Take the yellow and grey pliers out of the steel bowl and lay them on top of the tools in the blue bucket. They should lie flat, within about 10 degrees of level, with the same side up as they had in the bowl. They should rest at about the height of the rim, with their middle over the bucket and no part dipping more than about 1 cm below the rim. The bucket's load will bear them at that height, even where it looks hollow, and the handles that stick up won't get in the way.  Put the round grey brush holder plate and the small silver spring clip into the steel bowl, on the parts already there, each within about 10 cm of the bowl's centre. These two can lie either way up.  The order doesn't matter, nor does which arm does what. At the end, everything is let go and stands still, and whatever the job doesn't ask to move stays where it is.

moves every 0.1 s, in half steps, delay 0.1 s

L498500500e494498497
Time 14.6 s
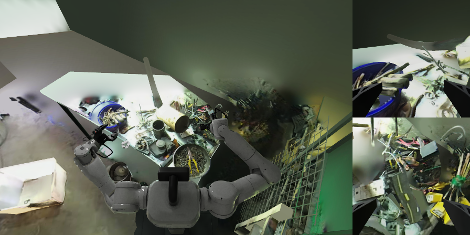C555 R549763414495581558599498511089e606738328 L390766418536531588593499462090e412784308

L492500497500500504500e481494488
L485502492495502509500e463484473
L479506487492504515500e444474463
L475506487490504517500e429460453
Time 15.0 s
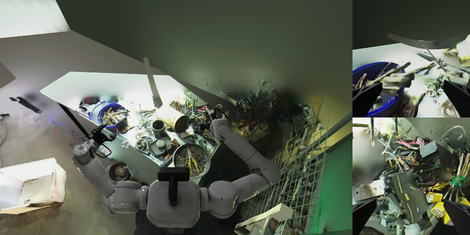C555 R549763414495581558599498511089e606738328 L388766417536533587592502461090e407782305

L477510487488506519500e420446446
L481516488483508522500e414430445
L489524489479510522500e411414451
L501530492478512519500e414398459
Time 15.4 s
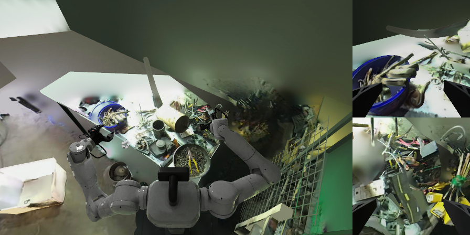C555 R549763414495581558599498511089e606738328 L385766416535544583590510457090e391770295

L509540493474512519500e419386472
L519552494470512518500e429376489
L527562495468512516500e441374509
L531574494466510516500e452376527
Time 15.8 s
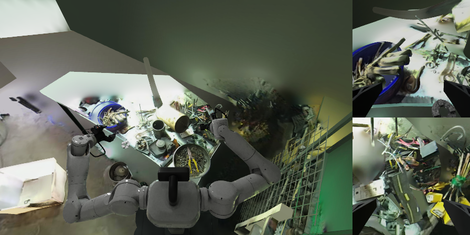C555 R549763414495581558599498511089e606738328 L388773415535561571585512448090e376748292

L531582490464508514500e467382542
L536588486464508512500e479392556
L532590482466506512500e490408563
L531584478468504512500e500424564
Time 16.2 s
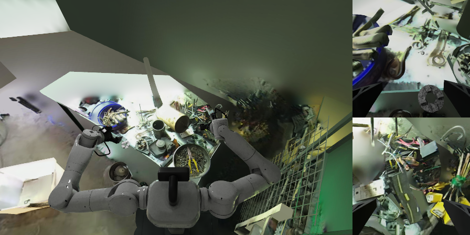C555 R549763414495581558599498511089e606738328 L395787414533577554582506442090e370726300

L527578477473502511500e506442563
L521566478477502509500e509454556
L514544486483502508500e509468543
L509528493491502505500e507484527
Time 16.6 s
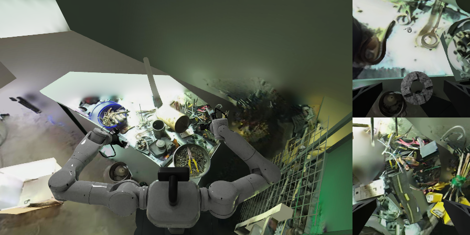C555 R549763414495581558599498511089e606738328 L400801410528588539581500441090e370715311

L503514494e503494510
L498504498
hold
hold
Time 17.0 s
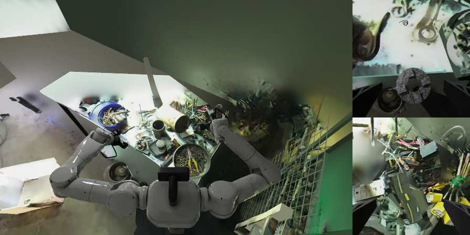C555 R549763414495581558599498511089e606738328 L401804409527589536580500440090e371713314

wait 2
L502514502500500500491
L504530502500500500491
L501546494498500502491
L499552492496500502495
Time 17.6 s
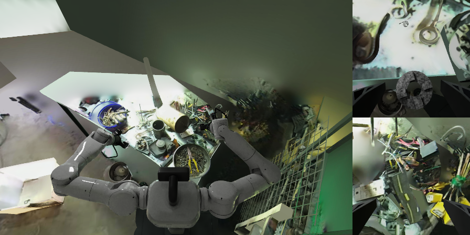C555 R549763414495581558599498511089e606738328 L401806411527589538580500440082e371712315

L499546494
L499538494
L498522496
L498512496
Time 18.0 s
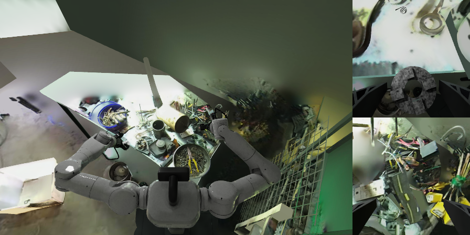C555 R549763414495581558599498511089e606738328 L401815410527589536580500440077e373712320

L500504500500500500460
L500502500500500500460
L500500500500500500472
L500500500500500500475
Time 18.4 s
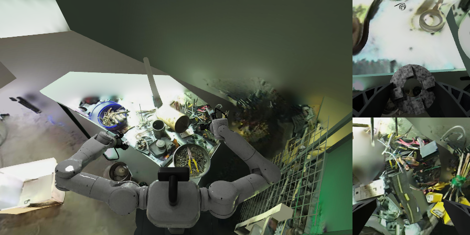C555 R549763414495581558599498511089e606738328 L401815410527589536580500440061e373712321

L500500500500500500475
L500500500500500500475
L500488500
L500476500
L502452502
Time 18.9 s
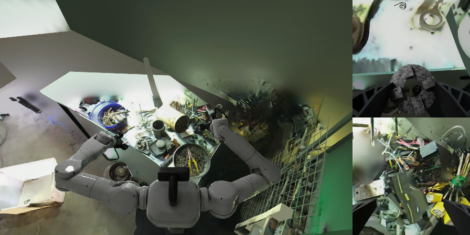C555 R549763414495581558599498511089e606738328 L401814409527590535580500440061e373712320

L502434502
L503452506
L503480508
hold
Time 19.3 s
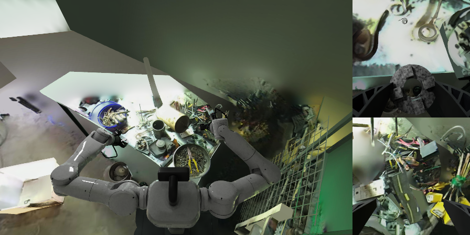C555 R549763414495581558599498511089e606738328 L401806410527589536580500440061e371712315

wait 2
L519468496
L537438492
L553426498
L552434500506498499490
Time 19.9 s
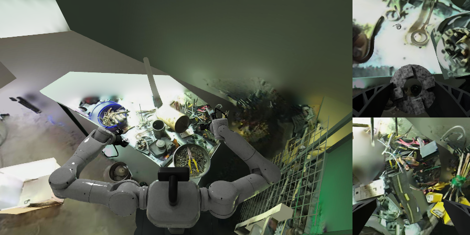C555 R549763414495581558599498511089e606738328 L405799408526590535581499441061e371713312

L557448497
L561456493
L561464491
L559472491
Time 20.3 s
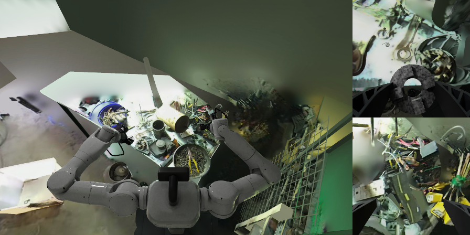C555 R549763414495581558599498511089e606738328 L417790406526589537582500442061e370713310

L558480491
L554484490e508468519
L552490488e510464521
L550488490
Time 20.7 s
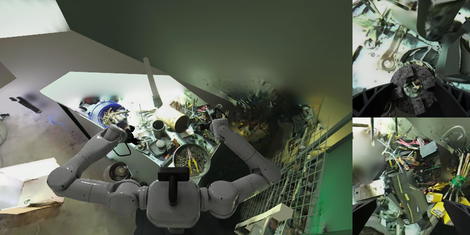C555 R549763414495581558599498511089e606738328 L428786404527589537581499442061e371709313

L554494490
L556496489
L556500487498500502490
L558500487e526454537
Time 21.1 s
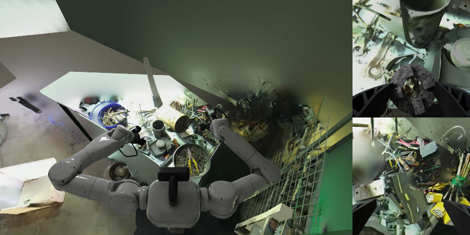C555 R549763414495581558599498511089e606738328 L438784403526589537582500443061e374703318

L562502485e529450540
L562502485
L566502484
L571502482
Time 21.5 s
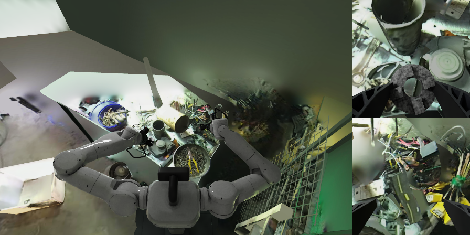C555 R549763414495581558599498511089e606738328 L451784401526589537582500443061e380695326

L571504482
L571504482500502500490
L573504483
L573504481
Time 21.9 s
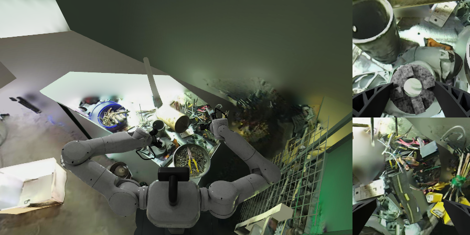C555 R549763414495581558599498511089e606738328 L465784398526589538583499444061e388689336

L573502483
L573502481500500502490
L573502483
L573504483
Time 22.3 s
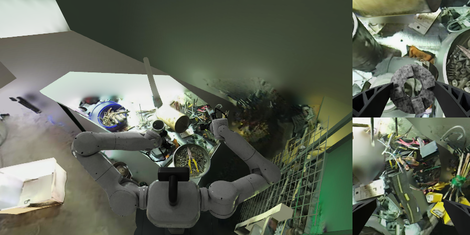C555 R549763414495581558599498511089e606738328 L479784395526589538583500444061e398685345

L572502485
L572502485
L572502485
L572504485
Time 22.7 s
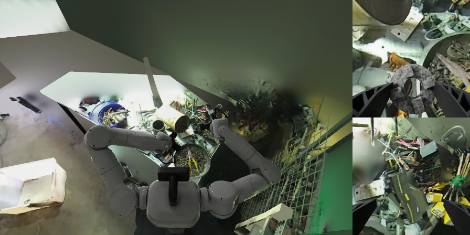C555 R549763414495581558599498511089e606738328 L494784392525589538583500444061e411683353

L572506485
L572508485
L572514485500500500490
L572518485
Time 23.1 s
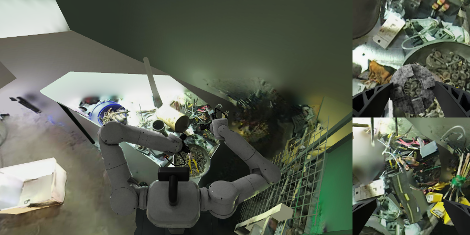C555 R549763414495581558599498511089e606738328 L508785389525589538583500444061e424684359

L570526484
L568530484
L562538483e559546525
L558542485498500500490e554552523
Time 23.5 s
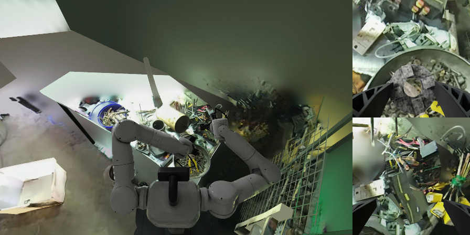C555 R549763414495581558599498511089e606738328 L521790387525589539583501445061e438688363

L536530488
L527528489
L527530495
L525534493
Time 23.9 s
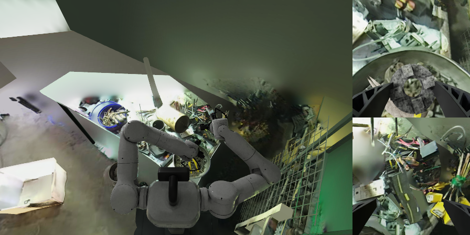C555 R549763414495581558599498511089e606738328 L529796385525589538583500445061e445694366

L517526496
L513522495
L510520497
L508518499
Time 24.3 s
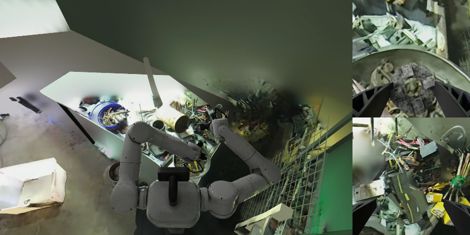C555 R549763414495581558599498511089e606738328 L532801384525589538583500445061e450698367

L506514499e519498496
L504512498e519496496
L504510500
L506510503
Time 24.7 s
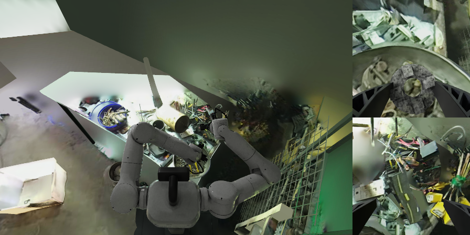C555 R549763414495581558599498511089e606738328 L533804384525589537583499444061e452698366

L506512501
L502508500500498500515
L500504500500498500515
L500502500500500500512
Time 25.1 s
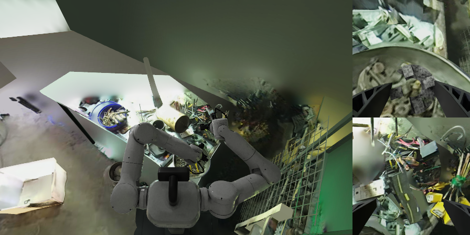C555 R549763414495581558599498511089e606738328 L534805384525589538583500445062e454699366

hold
hold
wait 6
L496490498500488502500
L495478495500476502500
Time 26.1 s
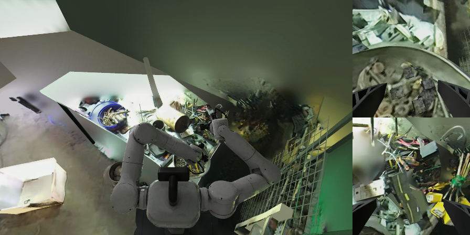C555 R549763414495581558599498511089e606738328 L533806384524589538585500447075e454699366

L497468488500468498500
L492468487500464498500
L487476478500468500500
L487482476500470500500e499524508
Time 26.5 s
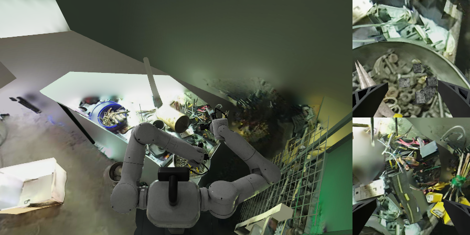C555 R549763414495581558599498511089e606738328 L531801383514589543595500469075e456699366

L485488474500470500500e499532510
L484496468496470498500
L482496470498470498500
L483494472500470500500
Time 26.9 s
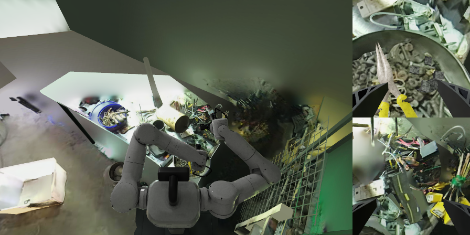C555 R549763414495581558599498511089e606738328 L527798378504589546600500492075e457703367

L483494472498472500500
L487496476498476500500
L490496483500482500500
L494498485500488500500
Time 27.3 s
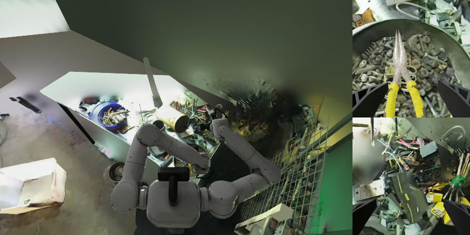C555 R549763414495581558599498511089e606738328 L523798374494589545599500511075e459703366

L493498487498492500500e498508502
L492498487e496508503
L493500487500494498500
L491498489500494498500
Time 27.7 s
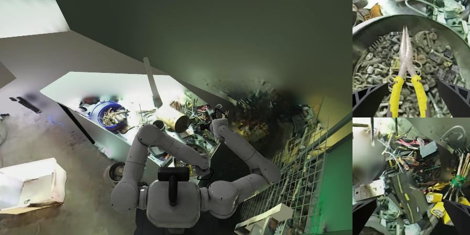C555 R549763414495581558599498511089e606738328 L521797372492589545598500517075e460704366

L493498487500496500500
L495498491
L499498494
hold
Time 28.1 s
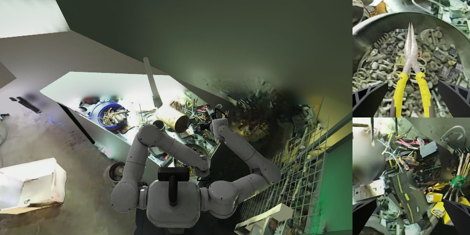C555 R549763414495581558599498511089e606738328 L520798370491589545598500520075e460705366

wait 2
L500514500498498500500
L498530502
L496540502
L498540500
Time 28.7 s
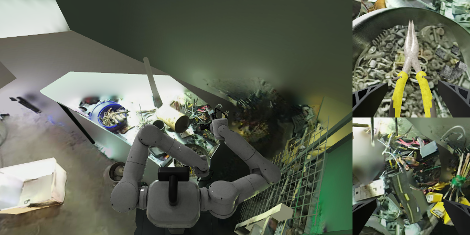C555 R549763414495581558599498511089e606738328 L520800370491589544598500521075e460706366

L498530500
L498520500
L500510500500498500460
L500504500500498500460
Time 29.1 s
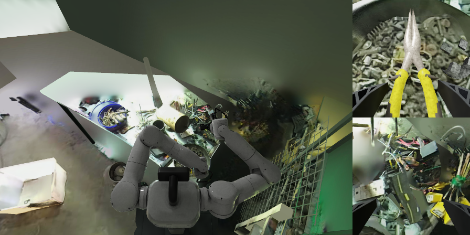C555 R549763414495581558599498511089e606738328 L520806370491589544598500521068e461709367

L500502502500500500464
L500502502500500500473
L500502502500500500473
L500502502500500500473
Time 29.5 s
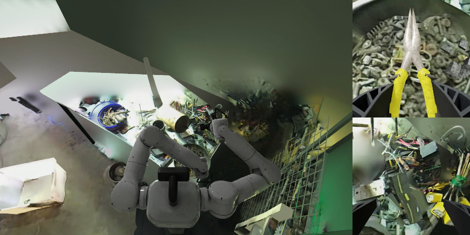C555 R549763414495581558599498511089e606738328 L520806370491589544598500521053e461709367

L500490502
L500478502
L500452502
L502434500
L504454502
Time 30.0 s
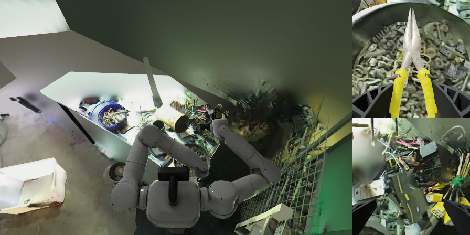C555 R549763414495581558599498511089e606738328 L519800370490590543598501521053e460707367

L503482504
hold
hold
L471476509
L442454517
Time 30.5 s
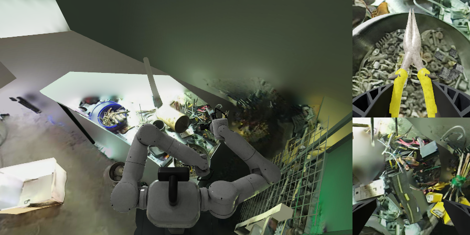C555 R549763414495581558599498511089e606738328 L519796370490589544598500521054e457703366

L422442527502496500490
L416438530
L424448529
L432458526
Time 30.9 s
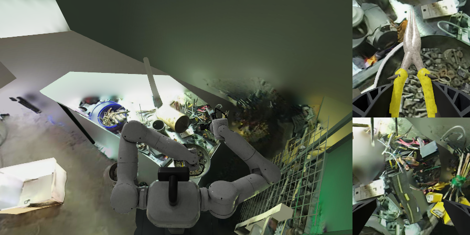C555 R549763414495581558599498511089e606738328 L504786375489589544598501522054e442696366

L439464523
L439466525
L437468525
L435470524
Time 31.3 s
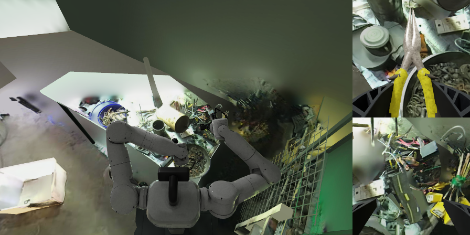C555 R549763414495581558599498511089e606738328 L491779379490589544598501522054e426692363

L432476526
L432480528500496498490
L432482528
L432484530
